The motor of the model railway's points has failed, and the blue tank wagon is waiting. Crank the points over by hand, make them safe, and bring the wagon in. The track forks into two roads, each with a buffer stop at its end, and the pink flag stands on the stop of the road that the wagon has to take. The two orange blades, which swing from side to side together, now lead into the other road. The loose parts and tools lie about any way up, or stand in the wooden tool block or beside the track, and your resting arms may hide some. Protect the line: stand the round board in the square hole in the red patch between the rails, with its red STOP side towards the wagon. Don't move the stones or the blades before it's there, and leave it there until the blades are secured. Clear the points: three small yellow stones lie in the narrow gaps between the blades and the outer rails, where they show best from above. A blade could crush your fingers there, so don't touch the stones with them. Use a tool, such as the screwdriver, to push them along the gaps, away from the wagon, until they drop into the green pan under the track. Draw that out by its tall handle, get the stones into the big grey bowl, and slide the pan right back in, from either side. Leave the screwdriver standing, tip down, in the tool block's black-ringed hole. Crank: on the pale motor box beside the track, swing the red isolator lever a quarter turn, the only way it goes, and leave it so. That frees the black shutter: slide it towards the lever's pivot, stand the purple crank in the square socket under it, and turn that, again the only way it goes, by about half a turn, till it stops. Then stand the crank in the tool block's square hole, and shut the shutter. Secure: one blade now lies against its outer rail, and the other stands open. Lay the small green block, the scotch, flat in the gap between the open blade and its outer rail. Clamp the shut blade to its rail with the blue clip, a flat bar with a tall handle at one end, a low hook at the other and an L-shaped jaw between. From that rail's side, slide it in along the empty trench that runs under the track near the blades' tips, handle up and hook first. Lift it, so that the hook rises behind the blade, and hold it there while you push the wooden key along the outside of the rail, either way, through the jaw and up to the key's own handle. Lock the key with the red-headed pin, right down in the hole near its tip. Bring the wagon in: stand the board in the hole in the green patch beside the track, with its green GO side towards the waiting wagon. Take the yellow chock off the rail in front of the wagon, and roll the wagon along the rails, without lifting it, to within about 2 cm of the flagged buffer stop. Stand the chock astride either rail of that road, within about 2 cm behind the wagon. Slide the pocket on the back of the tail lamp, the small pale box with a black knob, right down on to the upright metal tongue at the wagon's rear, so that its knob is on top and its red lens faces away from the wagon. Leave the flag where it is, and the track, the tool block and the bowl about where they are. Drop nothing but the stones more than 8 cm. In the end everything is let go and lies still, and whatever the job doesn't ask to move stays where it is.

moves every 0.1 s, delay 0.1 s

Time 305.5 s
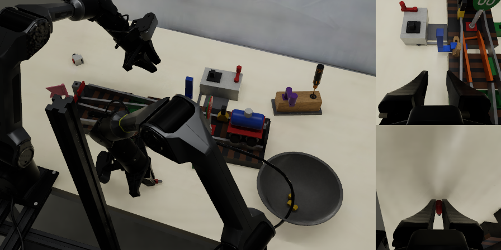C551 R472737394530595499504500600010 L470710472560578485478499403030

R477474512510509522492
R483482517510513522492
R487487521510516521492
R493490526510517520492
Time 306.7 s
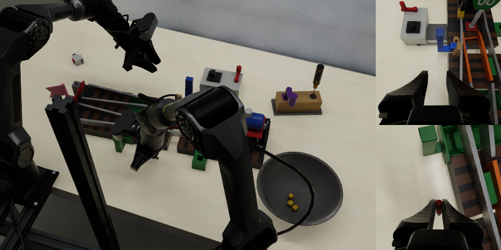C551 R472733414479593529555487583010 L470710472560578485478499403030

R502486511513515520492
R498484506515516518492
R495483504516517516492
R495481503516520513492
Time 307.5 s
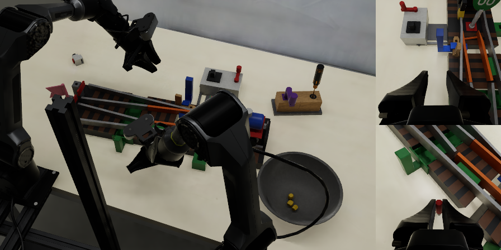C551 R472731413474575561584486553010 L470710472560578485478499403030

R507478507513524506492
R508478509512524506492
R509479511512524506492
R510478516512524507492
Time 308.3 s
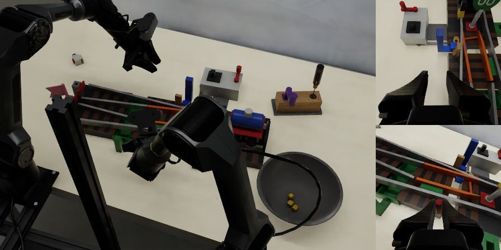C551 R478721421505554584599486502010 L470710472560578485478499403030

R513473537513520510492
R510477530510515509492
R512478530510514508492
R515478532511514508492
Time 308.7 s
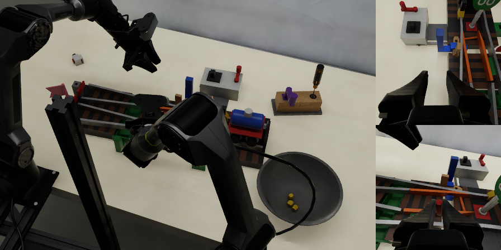C551 R482716432518545588598495482010 L470710472560578485478499403030

R514480530511513508492
R520483530511515506492
R522486530510515505492
R522487528509515504492
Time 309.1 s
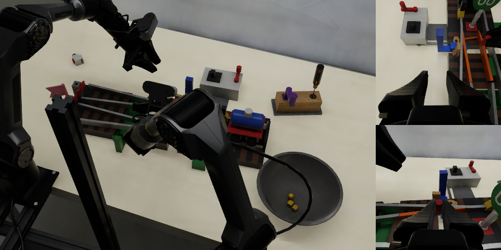C551 R488713441529537588595502468010 L470710472560578485478499403030

R519496519506512502492
R514502512504510500492
R510506507502508500492
R508504505502506500492
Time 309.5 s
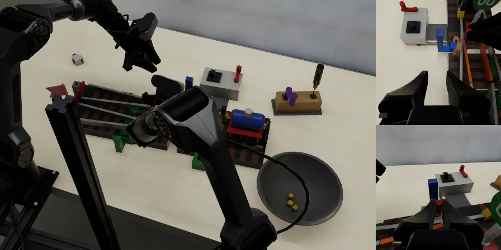C551 R494715447540533586590503457010 L470710472560578485478499403030

R507501504502505501492
R506499505502505501492
R504498505502505501492
R504498505502505501492
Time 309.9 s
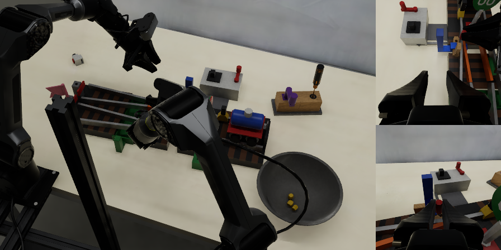C551 R496719448544532584589500453010 L470710472560578485478499403030

R504498504502504501492
R504497503502504502492
R502494503502503502492
R501492503502503502492
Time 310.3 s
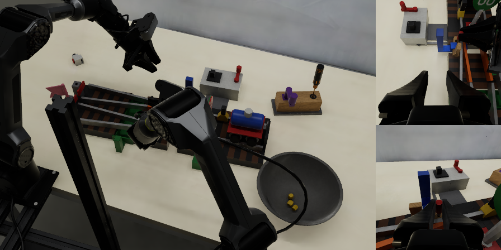C551 R498721449547532582587499451010 L470710472560578485478499403030

R500491502502502502492
R500491502502502502492
R500491502502502503492
R500491502502502503492
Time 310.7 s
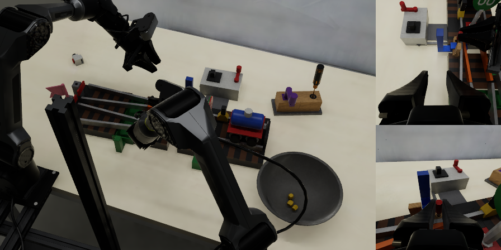C551 R498721449547532582587500450010 L470710472560578485478499403030

R500491502502502502492
R499492502
R499494501
R500496500
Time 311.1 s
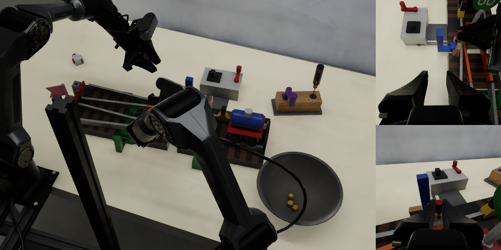C551 R498720449548532582586502449010 L470710472560578485478499403030

hold
hold
hold
hold
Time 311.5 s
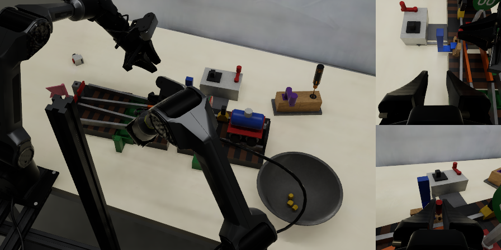C551 R498719449548531582586502449010 L470710472560578485478499403030

R500502499
R500504498
R500506498
R500509498
R500509498
R500508498
R499507499
R499507499
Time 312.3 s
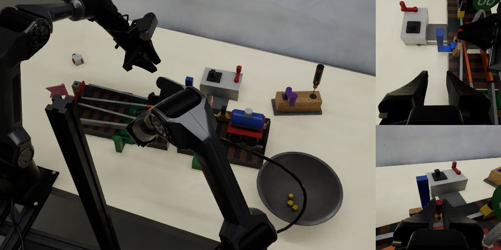C551 R498720449548531582586503448010 L470710472560578485478499403030

R499506499
R499506499
R499505499
R499503499
hold
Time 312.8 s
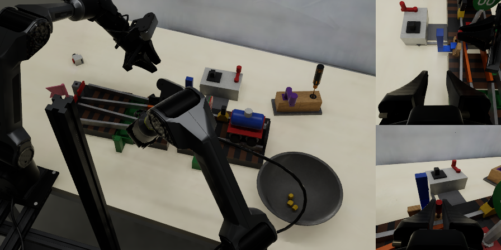C551 R498721449549532581586502448010 L470710472560578485478499403030

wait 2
R500501500
hold
R500503500
R500505500
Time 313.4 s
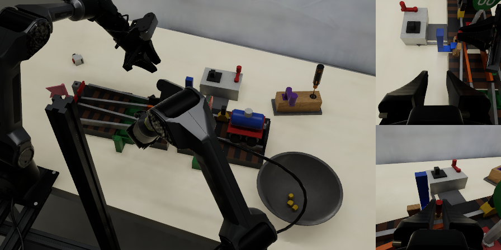C551 R498721449548532582586502449010 L470710472560578485478499403030

R500507500
R500507500
R499507500
R500507500
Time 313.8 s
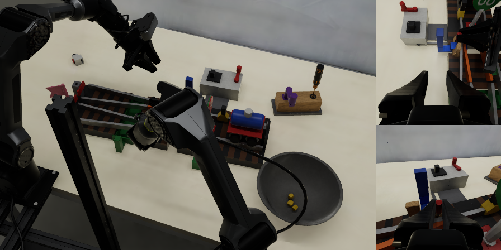C551 R498723449548531582586502449010 L470710472560578485478499403030

R500506500
R500505500
R499502500
hold
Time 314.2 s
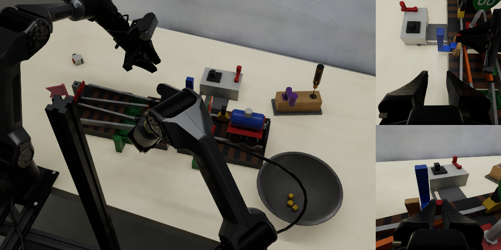C551 R498725449548531582586501449010 L470710472560578485478499403030

hold
R500501501500500501514
R500501501500500501513
R499501500500500501508
hold
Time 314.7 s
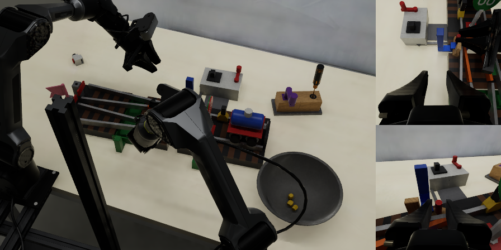C551 R498725449548531582586502449021 L470710472560578485478499403030

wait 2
R496496496
R493491491
R492488486
R493485484
R492486475498494500500
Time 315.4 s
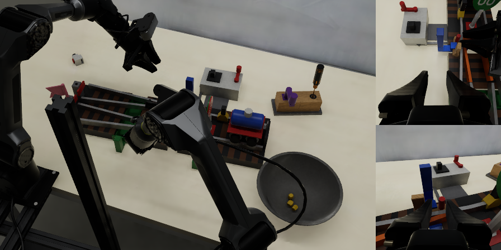C551 R495723446547532583586503450021 L470710472560578485478499403030

R491487467495489501500
R494494466492485505500
R494500470490483508500
R496502479490482511500
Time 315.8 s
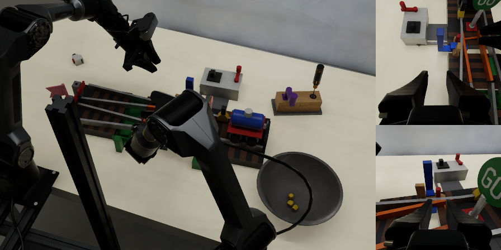C551 R493720436536538585592502460021 L470710472560578485478499403030

R497502485490482512500
R500499492490482513500
R502497494491482513500
R506495491490482512505
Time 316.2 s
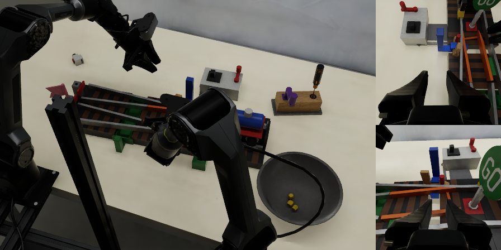C551 R493721431510553584597513480021 L470710472560578485478499403030

R510494487488482511505
R514492479485484509500
R517490472483486508500
R519486466481490506500
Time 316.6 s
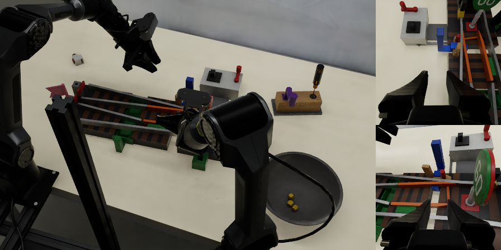C551 R497718426488565575597525494026 L470710472560578485478499403030

R520483463479494504500
R517479469479498499505
R515475477479502496505
R514470495482506489500
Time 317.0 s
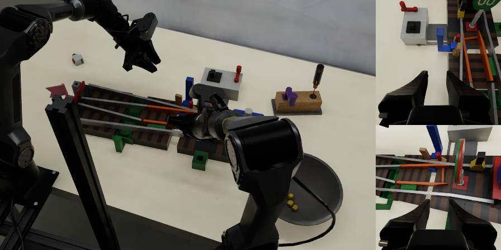C551 R501712417482579559596527494029 L470710472560578485478499403030

R512469506485507485500
R511480513489507486500
R511494513492506489500
R511503511494505493500
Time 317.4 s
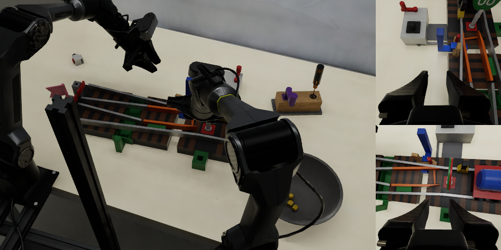C551 R504703420496588547598513484030 L470710472560578485478499403030

R509504509496504495500
R508503508497503496500
R508502508498503496500
R508501508498503496500
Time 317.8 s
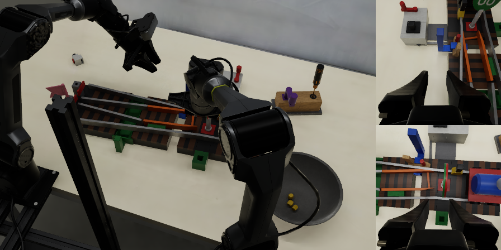C551 R506705423503590543598506480030 L470710472560578485478499403030

R508501508498503496500
R508500507498503497500
R506500504498502498500
R505499502
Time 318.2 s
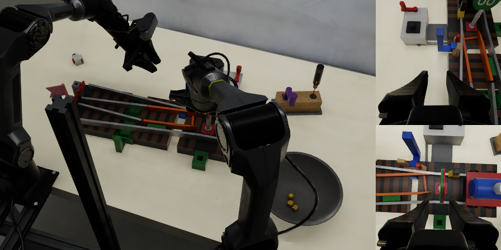C551 R508705425507591541597503478030 L470710472560578485478499403030

R504499501
R504499501
R503500500
R503500500
R503500500
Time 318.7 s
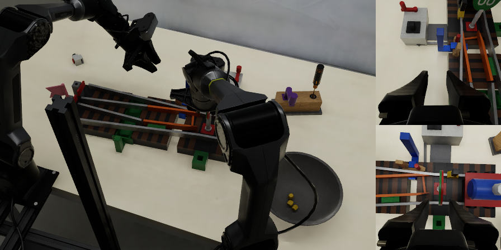C551 R508705425507591541597502477030 L470710472560578485478499403030

R502499500
hold
hold
hold
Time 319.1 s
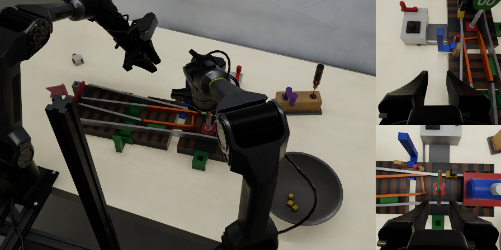C551 R509705425508591540597502476030 L470710472560578485478499403030

hold
R500506503
R501511506
R501514507
R500509506
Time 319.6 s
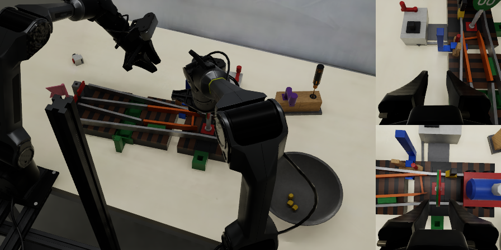C551 R509707426509592539597501476030 L470710472560578485478499403030

R499508505
R499508504
R500510504
R500510504
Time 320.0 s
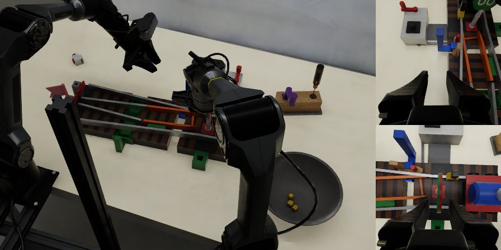C551 R509710428508591540597501477030 L470710472560578485478499403030

R500510503
R500510503
R500508502501500500487
R500505501501500500487
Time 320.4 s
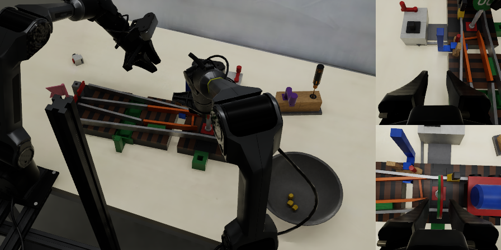C551 R509712429509591540597501477024 L470710472560578485478499403030

R500503500501500501494
R499503499
R499503499
R499502499
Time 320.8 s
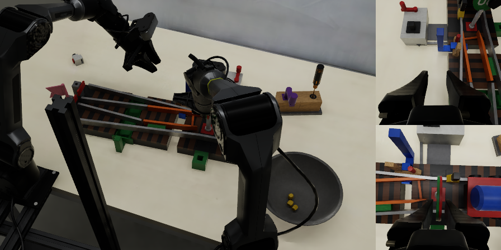C551 R510713429509591540597501477018 L470710472560578485478499403030

R499501500501500501494
R499501500501500500494
hold
hold
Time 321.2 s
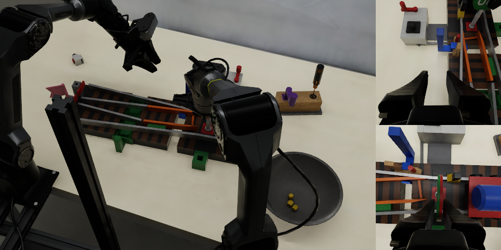C551 R510713429508591541597502477013 L470710472560578485478499403030

hold
hold
R499499500500499500488
R499499500500499500488
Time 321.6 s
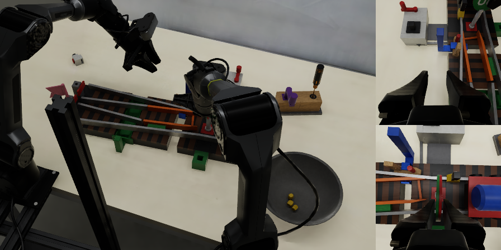C551 R510713429508591541597502476006 L470710472560578485478499403030

hold
hold
hold
hold
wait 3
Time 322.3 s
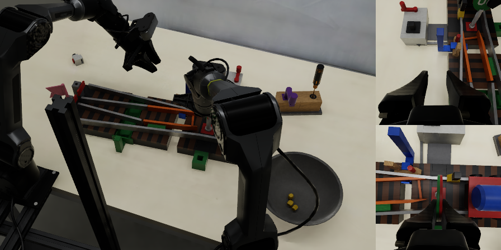C551 R510713429508591541597501477006 L470710472560578485478499403030

R500498500
R500496500
R500490500
R500484500
R500480499
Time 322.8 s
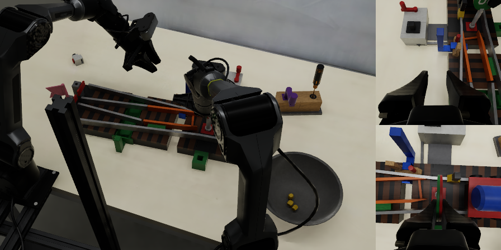C551 R509711429508591541597501478006 L470710472560578485478499403030

R500478499
R501485499
R501491500
R500496500
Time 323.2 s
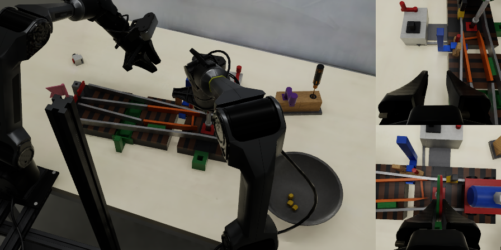C551 R509707429508591541597501478006 L470710472560578485478499403030

R500496501
R500496501
R500496501
R500497501
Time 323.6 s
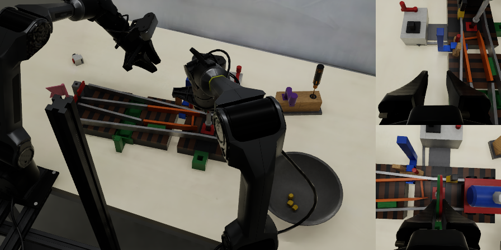C551 R509707429508591541597501477006 L470710472560578485478499403030

R500498501
hold
hold
hold
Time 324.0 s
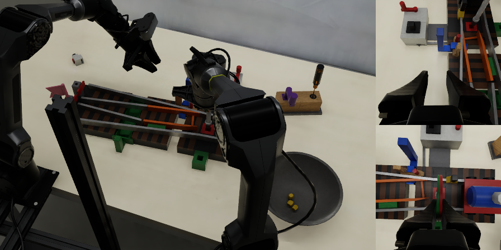C551 R509706429508591541597501477006 L470710472560578485478499403030

hold
R501491498500494498496
R501482496500488497496
R501482494500481495496
R501486494500478494496
R500492494500476494496
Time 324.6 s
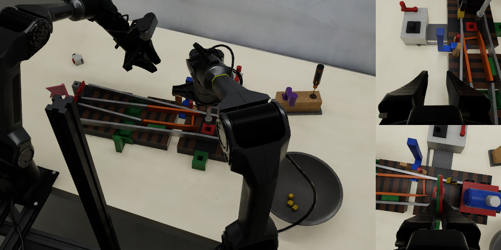C551 R509700428504590543600498494006 L470710472560578485478499403030

R500496493500476493496
R501500491499476493496
R501501491500476494496
R501502492500475494496
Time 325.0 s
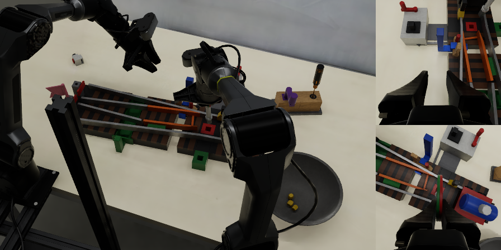C551 R509698426499590543598492518006 L470710472560578485478499403030

R500502493500475494496
R499501495501475494496
R499501495501476494496
R500502494501476494496 L506502509506496504500
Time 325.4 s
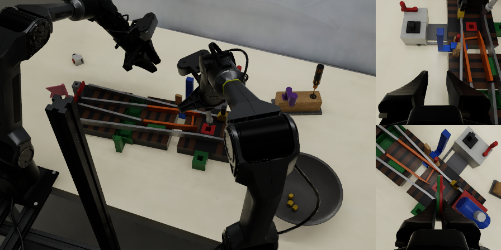C551 R509698423493591541588487545006 L470710472560578485478499403030

R500503493501476494496 L512503517511492508500
R500504493500478495496 L525500517515491508500
R500504494500480495496 L536495513516491506500
R500504495500483496496 L539492509515493503500
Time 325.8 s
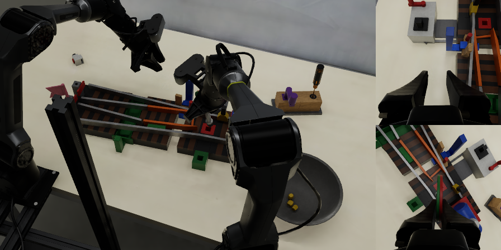C551 R509697422487591539573482566006 L474711474555583497484507402030

R501504493499484496496 L541491504515493500500
R501505493499485496496 L541490500514494499500
R501505492499485496496 L543490497514494497500
R501505494499490497496 L530492498510496498500
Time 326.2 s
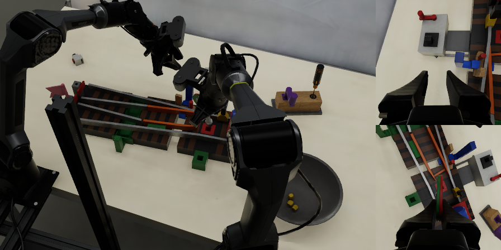C551 R509697421484592537557478580006 L489708473554583515490524403030

R500505493499488497496 L529493494512495496500
R500505493499485496496 L532494489515495494500
R501506493499485496496 L530495489515495493500
R501506492498485496496 L526497478514499491500
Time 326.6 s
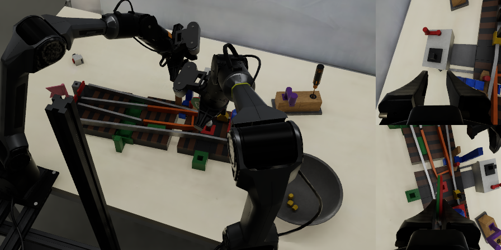C551 R508697419482592534543476587006 L499707469557577529496537407030

R501506492498485496496 L521500472513501490500
R500506492498485497496 L519500469512502489500
R500506492499484497496 L515500464510504489500
R500505494499489498496 L510497476507504492500
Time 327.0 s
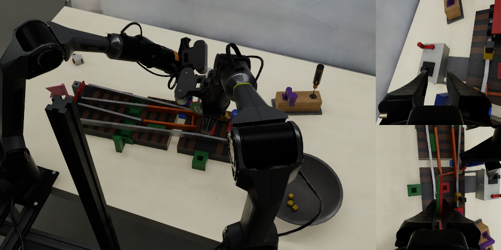C551 R508698418480593531526475593006 L504710459564568536499548412030

R501505495499495499496 L506495488505502495500
R501504496 L505494498503501497500
R501504497 L503494501
R501505497 L503495500
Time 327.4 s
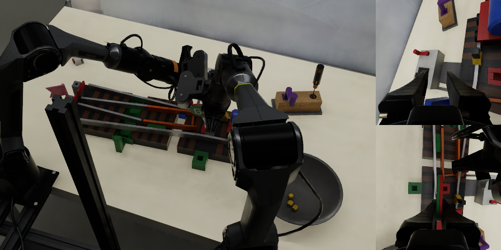C551 R508698417479593530521474594006 L505710456567565537499550414030

R501505497 L503496501
R501504498 L502496500
R500502499 L502498500
L501499500
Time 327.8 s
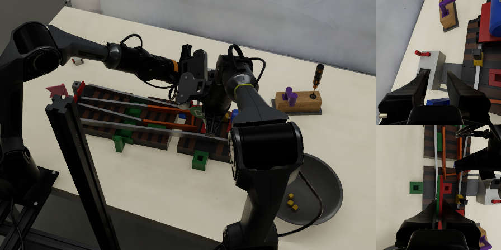C551 R509699417479593529522476595006 L505709456568564537499551414030

L501499499
hold
hold
hold
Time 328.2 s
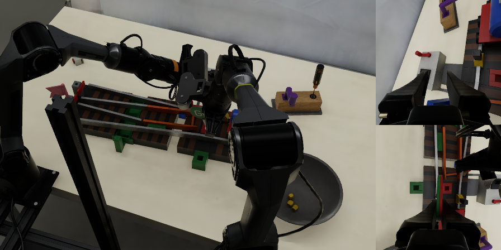C551 R509699417479593529522476595006 L506709456568563537499552414030

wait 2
R500501498500492498496 L499496504501498494500
R500502496500485496496 L498493508503495488500
R500503494500481495496 L483493506504497489500
R500504493499481495496 L469494504505499492500
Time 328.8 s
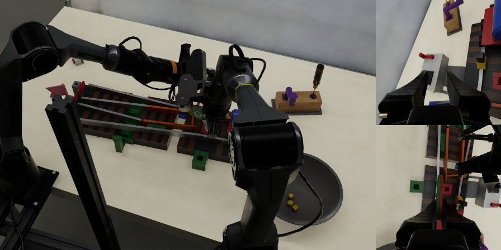C551 R508699416478594528513475596006 L505707456571558540504554416030

R500504494499485496496 L468496502504500496500
R500504494498484496496 L473493499504504494500
R501505493498482495496 L479490496504508491500
R501504495498487496496 L487490488502513489500
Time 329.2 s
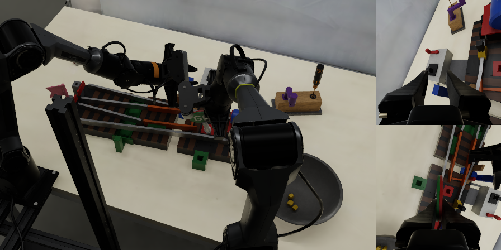C551 R508700415478595524493474596006 L496705456576550542506558419030

R501502498499493498496 L494491481500517489500
L499495474496519491500
L502499470493520492500
L503502468491520495505
